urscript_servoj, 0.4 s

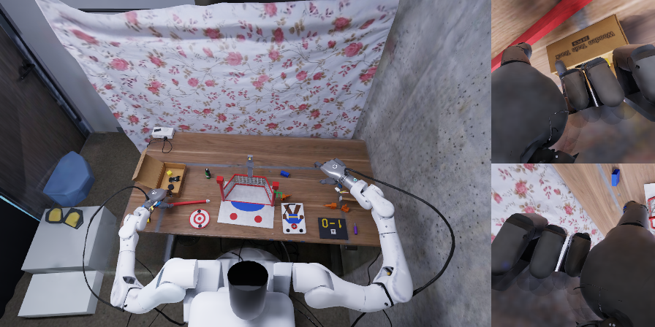R joints -83 -70 37 -107 -24 34 20, 519 -346 322, 40 13 -91, -86 -28 -42, 64, tips -47 -125 238, -48 -203 238, -13 -139 139, 5 -144 129, 24 -149 124. L joints 79 47 -20 -92 40 -23 -15, 480 439 69, 16 -21 -96, 96 28 10, 40, tips -58 143 226, -58 192 226, -25 148 130, -6 152 122, 13 163 111. Camera -184 -19 1426, 56 3 -82, 3 -100 -1
servoj([-1.4527, -1.2196, 0.6448, -1.8602, -0.4142, 0.5909, 0.3448]) # right
rq_move(81) # right
set_thumb([-0.047, -0.125, 0.238]) # right
set_index([-0.048, -0.203, 0.238]) # right
set_middle([-0.013, -0.139, 0.139]) # right
set_ring([0.005, -0.144, 0.129]) # right
set_little([0.024, -0.149, 0.124]) # right
servoj([1.3751, 0.8147, -0.3429, -1.6078, 0.6912, -0.3961, -0.2565]) # left
rq_move(148) # left
set_thumb([-0.058, 0.143, 0.226]) # left
set_index([-0.058, 0.192, 0.226]) # left
set_middle([-0.025, 0.148, 0.130]) # left
set_ring([-0.006, 0.152, 0.122]) # left
set_little([0.013, 0.163, 0.111]) # left

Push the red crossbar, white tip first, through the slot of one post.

rq_move(83) # right
servoj([1.3220, 0.7897, -0.2578, -1.5170, 0.7526, -0.4131, -0.1656]) # left
rq_move(151) # left
set_thumb([-0.059, 0.143, 0.226]) # left
set_index([-0.058, 0.191, 0.226]) # left
